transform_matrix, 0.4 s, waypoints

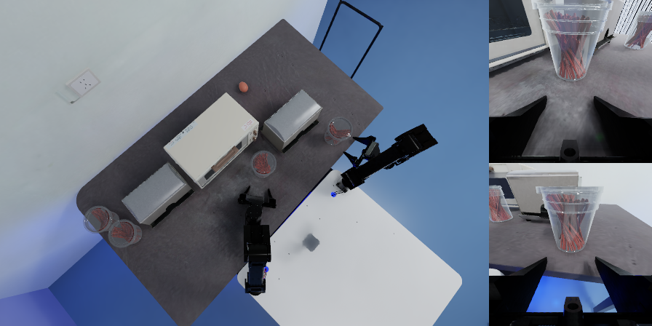R 97 -460 26, 94 12 -33, 13 -99 1, 87. L 267 -9 9, 51 -75 -42, -82 -57 2, 87. Camera 154 203 1314, 18 -19 -96, -72 -69 0
right matrix: 0.321 0.133 0.938 0.097 0.057 -0.991 0.121 -0.460 0.945 0.014 -0.325 0.026; gripper: 0.087
left matrix: 0.247 -0.825 0.509 0.267 -0.336 -0.565 -0.753 -0.009 0.909 0.015 -0.417 0.009; gripper: 0.087

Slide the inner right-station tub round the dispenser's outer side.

right matrix: 0.304 0.120 0.945 0.109 0.041 -0.993 0.113 -0.457 0.952 0.004 -0.307 0.024; gripper: 0.088
left matrix: 0.180 -0.831 0.527 0.280 -0.271 -0.557 -0.785 -0.026 0.946 -0.001 -0.325 0.029; gripper: 0.088
